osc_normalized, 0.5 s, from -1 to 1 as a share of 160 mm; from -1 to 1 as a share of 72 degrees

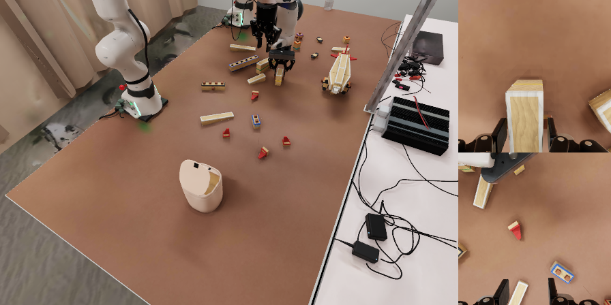R 486 -245 314, 0 -1 -100, 96 -28 1, 44. L 491 -4 45, 1 -2 -100, -96 -28 -1, 45. Camera 861 -1146 848, -33 52 -78, 87 50 -3

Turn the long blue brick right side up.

[0.000, 0.000, 0.000, 0.000, 0.000, 0.000, 0.00, -0.002, 0.005, 0.190, 0.000, 0.000, 0.000, -0.01]
